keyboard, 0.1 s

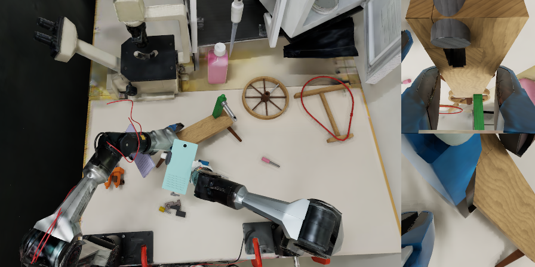R -22 945 194, -18 91 37, 25 -32 91, 7. L -60 879 286, 46 84 29, -52 -1 85, 68. Camera 984, -1 95 32, 100 1 0

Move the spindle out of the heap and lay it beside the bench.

R> d2 s2 x7 L> x38
